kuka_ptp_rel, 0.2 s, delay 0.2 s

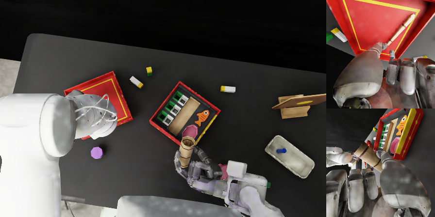R joints 5 -37 56 108 98 -48 -13, 309 -19 151, 81 55 -20, 49 -82 -29, 37, tips -51 -72 197, -49 -120 198, -26 -77 96, -8 -80 90, 10 -87 79. L joints 118 -10 -89 94 31 -48 -28, 402 345 60, 0 1 -100, 6 100 1, 19, tips -45 81 192, -44 108 192, -25 79 99, -6 81 93, 14 87 84. Camera 257 46 1030, 19 3 -98, 18 -98 0

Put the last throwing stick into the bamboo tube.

R: GRIP(0.0)
L: PTP_REL {A1 -1.19, A2 3.33, A3 -2.82, A4 -1.05, A5 6.21, A6 1.61, A7 4.03}
L: GRIP(21.6)
